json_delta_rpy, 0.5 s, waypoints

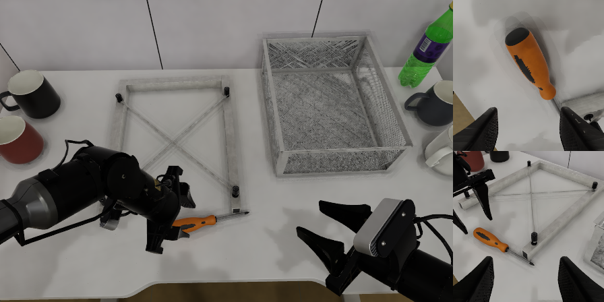R 180 -133 196, 64 65 -40, 70 -71 -4, 48. L 229 75 84, 4 -36 -93, 97 -20 12, 48. Camera 20 4 643, 54 -1 -84, -3 -100 0

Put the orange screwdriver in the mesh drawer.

{"right": {"position": {"x": -0.2, "y": 0.1, "z": -0.1}, "rotation": {"roll": 0.0, "pitch": 0.0, "yaw": 0.1}}, "left": {"position": {"x": 12.8, "y": 1.9, "z": -7.4}, "rotation": {"roll": -12.3, "pitch": 10.0, "yaw": 21.6}, "grip": 0.56}}
